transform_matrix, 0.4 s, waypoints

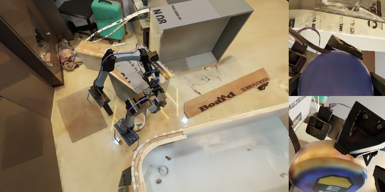R 362 -87 609, 38 92 5, -40 12 91, 89. L 363 -79 601, -18 -82 -54, 98 -18 -5, 76. Camera -63 -488 1559, 28 34 -90, 77 -63 0
right matrix: -0.835 -0.400 0.377 0.362 0.361 0.118 0.925 -0.087 -0.415 0.909 0.046 0.609; gripper: 0.089
left matrix: 0.056 0.981 -0.184 0.363 0.538 -0.185 -0.823 -0.079 -0.841 -0.053 -0.538 0.601; gripper: 0.076

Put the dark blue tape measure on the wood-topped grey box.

right matrix: -0.783 -0.277 0.557 0.352 0.544 0.130 0.829 -0.151 -0.302 0.952 0.049 0.605; gripper: 0.090
left matrix: 0.036 0.990 -0.139 0.366 0.545 -0.136 -0.827 -0.053 -0.837 -0.046 -0.545 0.607; gripper: 0.036
